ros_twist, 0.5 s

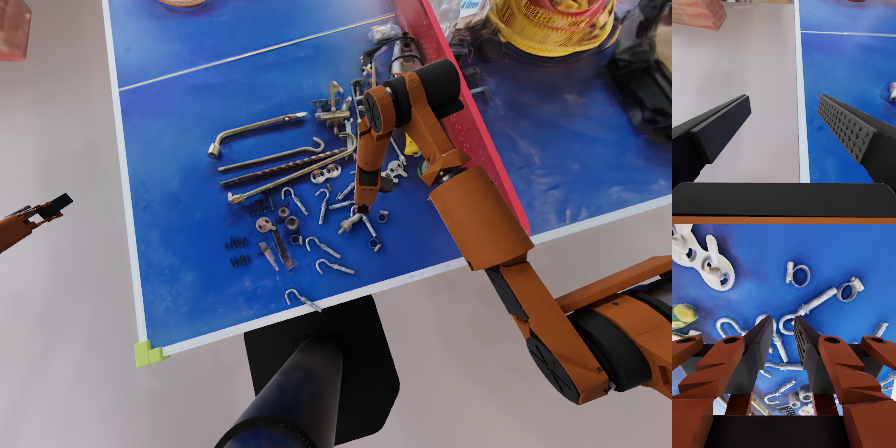R 370 -252 52, -2 3 -100, -94 35 2, 23. L 534 384 147, 71 0 -71, 2 -100 2, 72. Base. Camera 195 -172 651, 23 -1 -97, -28 -96 -5

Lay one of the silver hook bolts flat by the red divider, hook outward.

right_twist: {linear: {x: 0.031, y: 0.134, z: 0.017}, angular: {x: -0.04, y: -0.04, z: 0.63}}
right_gripper: {position: 0.022}
left_twist: {linear: {x: 0.000, y: 0.000, z: 0.000}, angular: {x: 0.00, y: 0.00, z: 0.00}}
left_gripper: {position: 0.072}
cmd_vel: {linear: {x: 0.000, y: 0.000}, angular: {z: 0.004}}
